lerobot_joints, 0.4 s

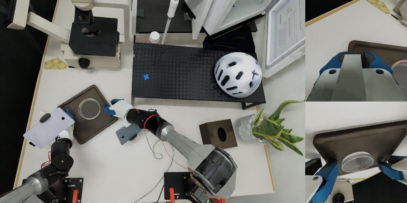R joints 39 107 -60 47 17 -78, 343 76 18, 32 49 -81, -60 76 23, 24. L joints -42 81 -16 85 47 -16, 302 270 13, 73 30 -61, 55 -79 27, 25. Camera 152 -5 854, 24 -13 -96, -3 -99 13
{"right_j1.pos": 39.4, "right_j2.pos": 107.3, "right_j3.pos": -59.9, "right_j4.pos": 47.0, "right_j5.pos": 17.4, "right_j6.pos": -78.0, "right_grip.pos": 17, "left_j1.pos": -41.9, "left_j2.pos": 80.8, "left_j3.pos": -16.2, "left_j4.pos": 85.1, "left_j5.pos": 47.4, "left_j6.pos": -16.5, "left_grip.pos": 17}

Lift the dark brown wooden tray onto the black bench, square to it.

{"right_j1.pos": 39.6, "right_j2.pos": 107.9, "right_j3.pos": -59.3, "right_j4.pos": 45.6, "right_j5.pos": 18.7, "right_j6.pos": -75.9, "right_grip.pos": 0, "left_j1.pos": -42.1, "left_j2.pos": 80.8, "left_j3.pos": -15.8, "left_j4.pos": 83.3, "left_j5.pos": 46.3, "left_j6.pos": -14.6, "left_grip.pos": 0}
